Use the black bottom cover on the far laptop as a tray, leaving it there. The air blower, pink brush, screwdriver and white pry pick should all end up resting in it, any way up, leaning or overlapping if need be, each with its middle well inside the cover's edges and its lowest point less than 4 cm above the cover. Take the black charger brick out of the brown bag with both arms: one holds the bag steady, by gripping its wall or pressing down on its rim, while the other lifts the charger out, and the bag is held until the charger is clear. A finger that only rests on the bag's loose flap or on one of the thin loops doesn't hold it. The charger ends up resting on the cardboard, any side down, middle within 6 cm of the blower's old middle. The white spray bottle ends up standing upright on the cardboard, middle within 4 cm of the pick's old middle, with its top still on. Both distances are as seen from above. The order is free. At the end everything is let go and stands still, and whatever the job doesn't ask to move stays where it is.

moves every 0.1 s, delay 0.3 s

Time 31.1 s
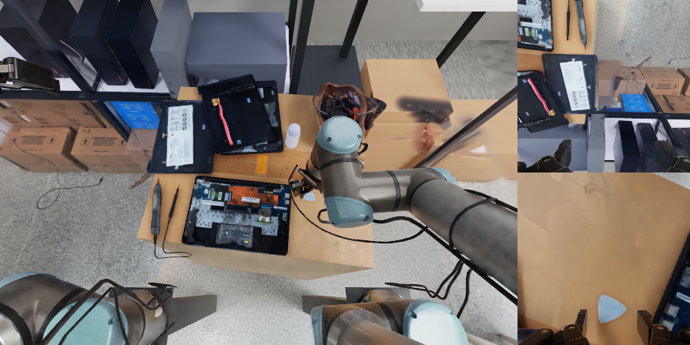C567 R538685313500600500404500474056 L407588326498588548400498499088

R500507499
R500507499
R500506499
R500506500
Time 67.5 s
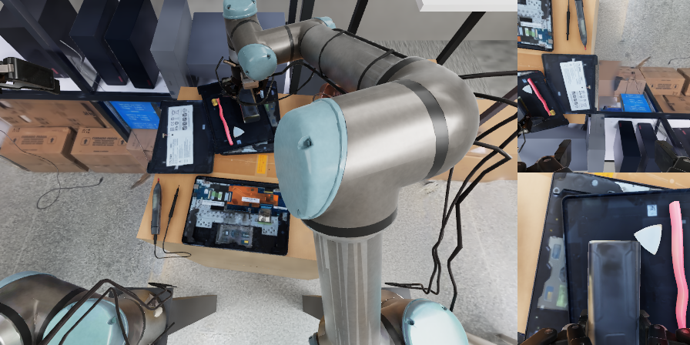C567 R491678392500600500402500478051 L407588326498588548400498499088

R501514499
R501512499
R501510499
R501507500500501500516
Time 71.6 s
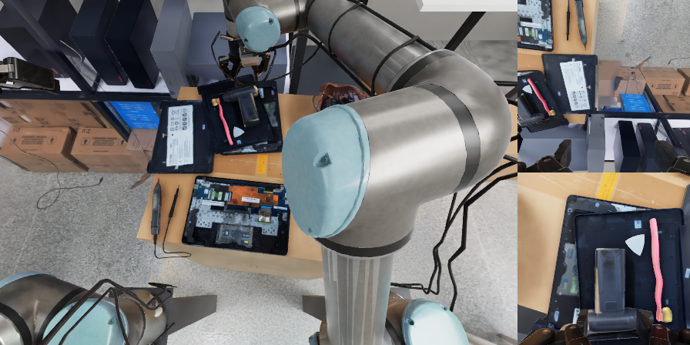C567 R496658392500600498401500483054 L407588326498588548400498499088

R615492466488532501500
R634490447485540502500
R599493456489530502500
R603493445488534503500
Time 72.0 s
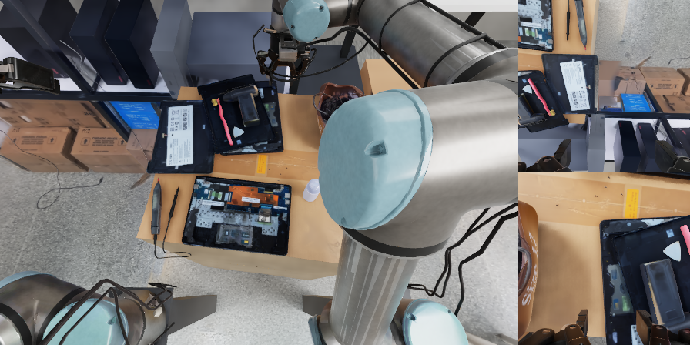C567 R525655386497599489400498510054 L407588326498588548400498499088

R585494449489530503500
R562496460492523502500
R540498472494515501500
R521499484497508501500
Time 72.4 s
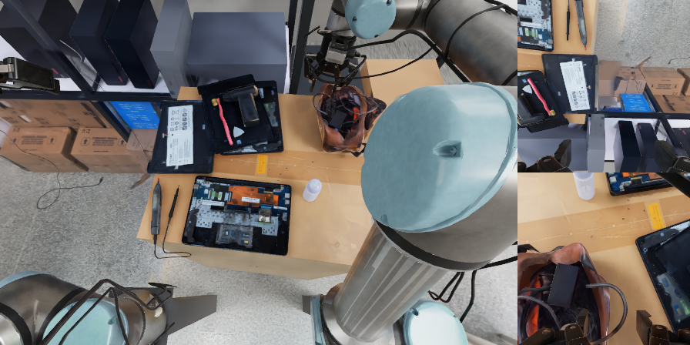C567 R551653375491598481407499537054 L407588326498588548400498499088

R510501492498504500500
R504501496
R502501498
hold
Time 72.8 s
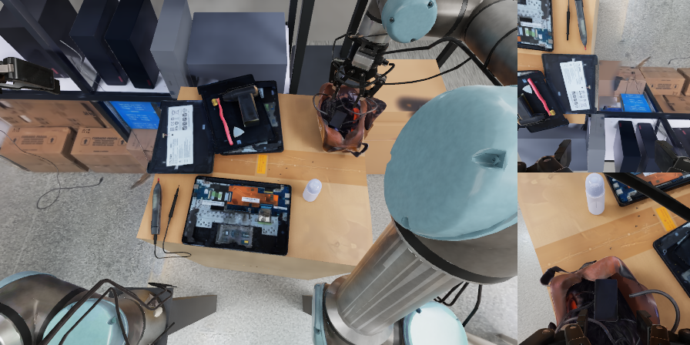C567 R561652368488597478412500548054 L407588326498588548400498499088

hold
hold
hold
hold
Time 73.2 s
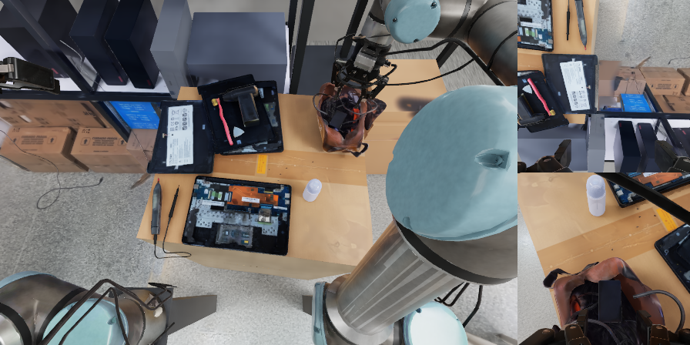C567 R561652368488597477413500549054 L407588326498588548400498499088

L503500503
L511499510499502498500
L525498522497504496500
L542497537495507494500
L561498553493509492500
L580501567490512489500
L598507580488514487500
L580507564490511489500
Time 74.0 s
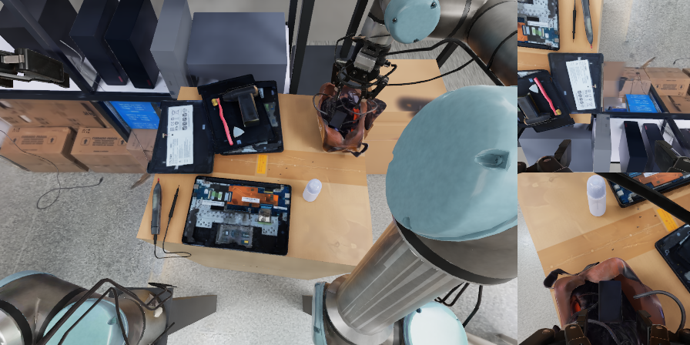C567 R561652368488597477413500549054 L414588332503589546400502502088

L592514571489512488500
L605523577488513487500
L587520562490511489500
L604531569488512488500
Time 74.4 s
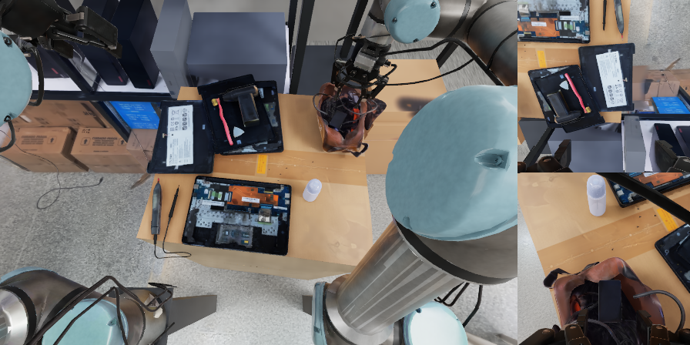C567 R561652368488597477413500549054 L434589349516592536401512512088

L618543573486514486500
L596537559489511489500
L611550563487512487500
L582539545491509491500
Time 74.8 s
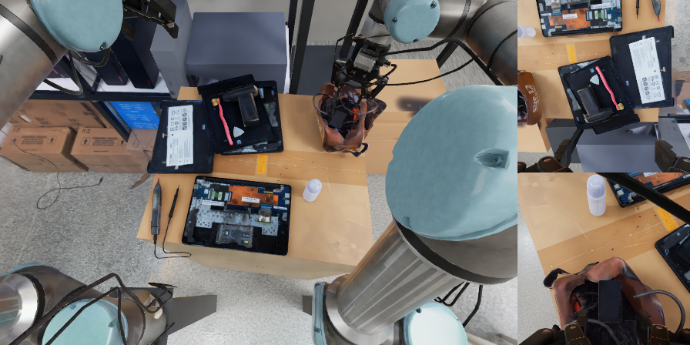C567 R561652368488597477413500549054 L458595365528593525405523520088

L598553549488510489500
L612568550486512487500
L593558540489510489500
L603571539487511488500
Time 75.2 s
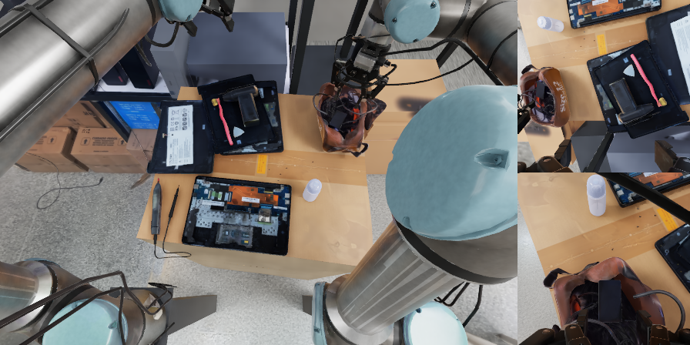C567 R561652368488597477413500549054 L482605379539591513410534526088

L607581535486511488500
L585566526489508490500
L588574522488509490500
L586578517488508490500
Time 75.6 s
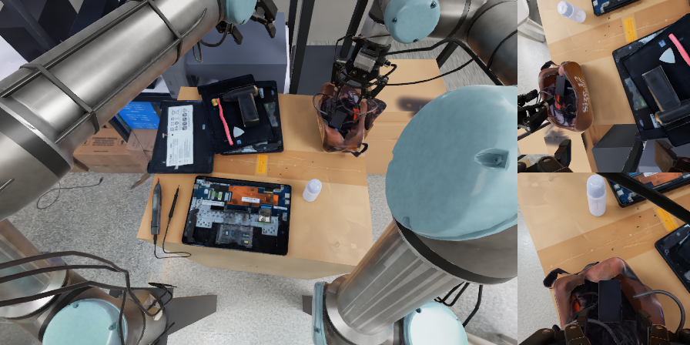C567 R561652368488597477413500549054 L507621390548588499416546529088

L585582513487508490500
L579580509488508491500
L567570505490507492500
L549554503492505494500
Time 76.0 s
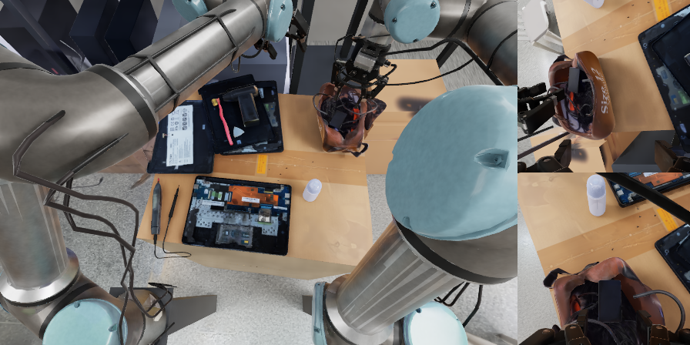C567 R561652368488597477413500549054 L528639395555583487423556530088

L532536501495503496500
L518521500497502497500
L510511500
L505505500
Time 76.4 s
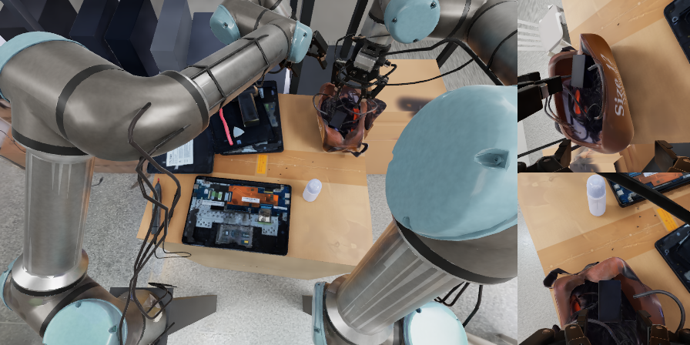C567 R561652368488597477413500549054 L543655396559578477428563529088

L503503500
L502502500
hold
hold
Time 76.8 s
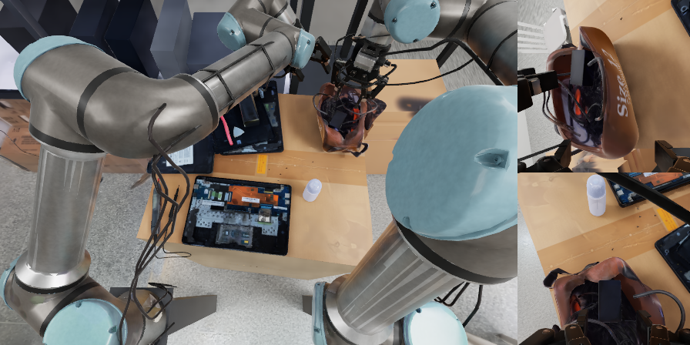C567 R561652368488597477413500549054 L545657396560576476429564529088

hold
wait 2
R499506498501500500500 L502504498500500501460
R498511496503500499500 L505508496500499501460
R497516495504500498500 L508512495500499501460
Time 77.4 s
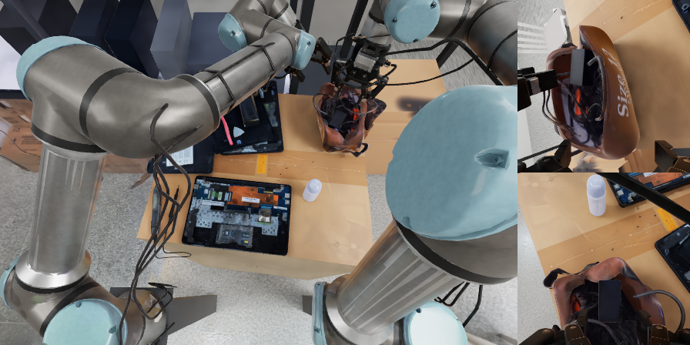C567 R561652368488597477413500549054 L546658396560576476429565529088

R497518495505500498500 L510516494
R497515496504500498500 L508514495500499500464
R498515497504500498500 L509514496500500500478
R498515497504500498500 L509514496500500500491
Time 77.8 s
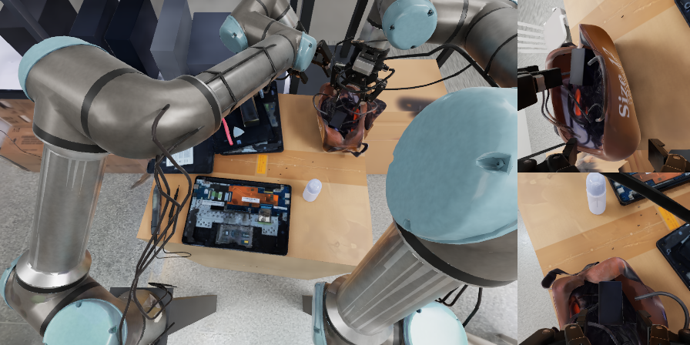C567 R561655367488597479413500549054 L547659395560577476429564529063

R498513498503500498500 L508512497500500500493
R498513498503500498500 L508512496
R498513498503500498500 L507512496
R499513498 L507512496
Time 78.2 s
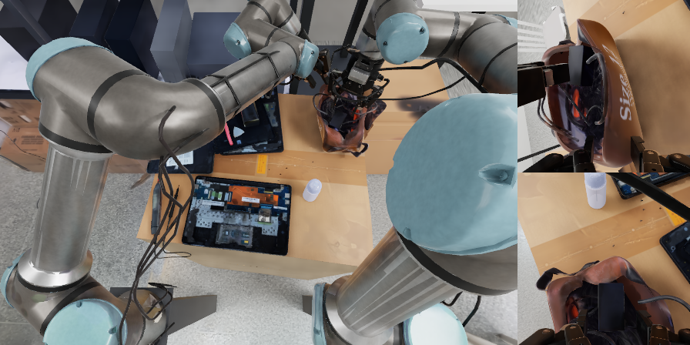C567 R560659366490598482413500549054 L549663395560576476429564529041

R499510499 L505510497
R499510499 L504508498
R499509499 L503507498
R499509499 L503506498
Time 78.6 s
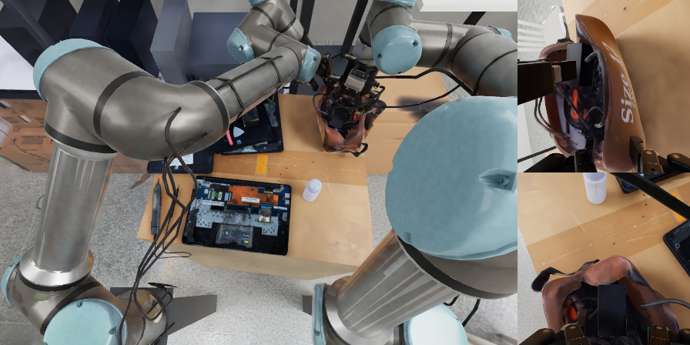C567 R560663365491598484413500549054 L551665394560576476429565529041

R499509499 L502505498
R499510499 L502505499
R499508500 L501504499
R499507500 L500503499500500501460
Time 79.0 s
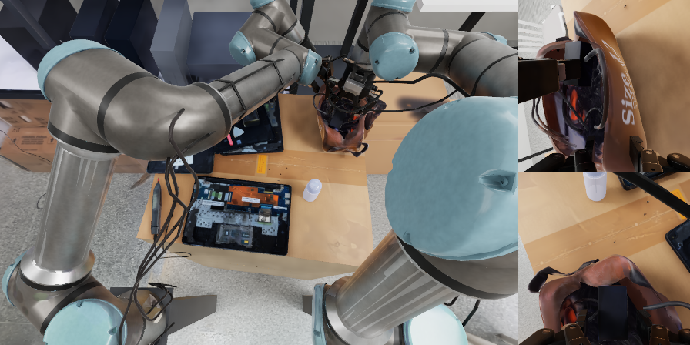C567 R560664365491598485413500549054 L552666393560576476429565529041

R499506500 L500502500500500501460
R499506499 L500502500500500500460
R499506499
R499506499 L500501500500500500471
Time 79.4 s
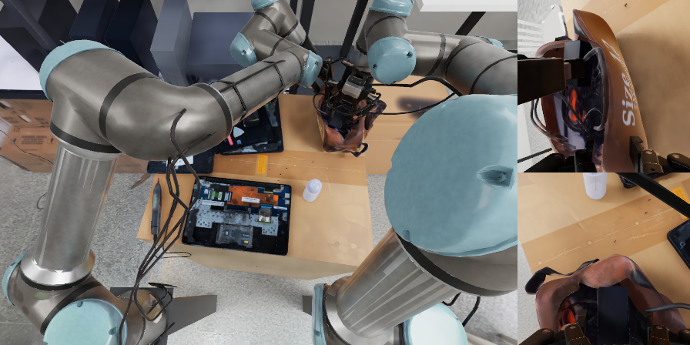C567 R560666365491598485413500549054 L553667393560577476429564529041

R499506500 L500500500500500500475
R499506500 L500500500500500500475
R499505500 L500500500500500500475
R499505500
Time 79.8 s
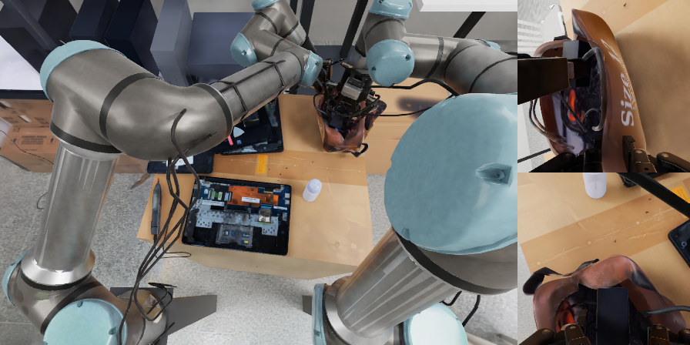C567 R560667365491598485413500549054 L553667393560577476429564529025

R499505500
R499505499
R499505499
R499505499
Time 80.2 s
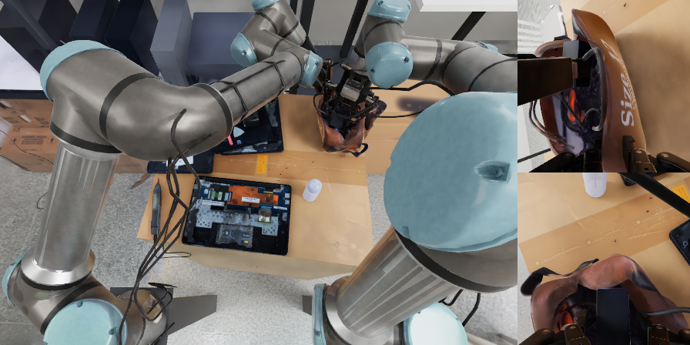C567 R560669364491598485413500549054 L553667393560577476429564529025

R500505500
R500505500
R500504500
R500503500
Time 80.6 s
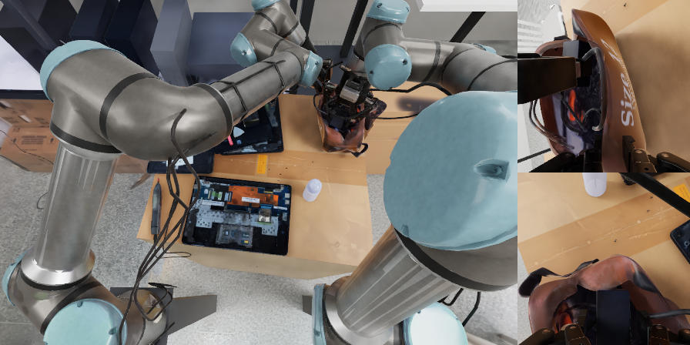C567 R560669364491598485413500549054 L553667393560577476429564529025

hold
hold
hold
hold
